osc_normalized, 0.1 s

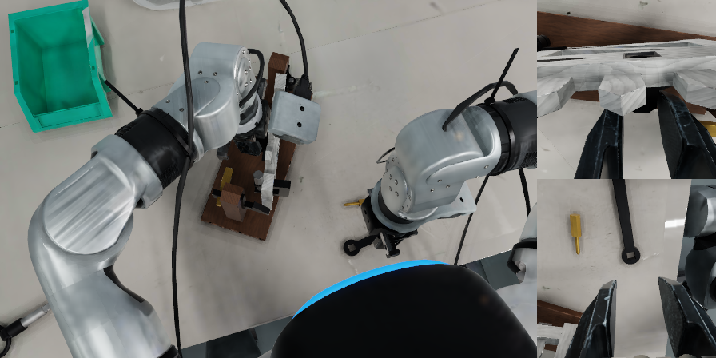R 147 -114 93, -9 6 -99, -99 7 10, 29. L 305 1 104, -7 -14 -99, -88 47 0, 20. Camera 91 48 675, 27 -8 -96, -30 -95 0

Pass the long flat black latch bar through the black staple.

[-0.012, -0.017, -0.048, -0.077, -0.034, 0.073, 0.33, 0.000, 0.000, 0.000, 0.000, 0.000, 0.000, 1.00]
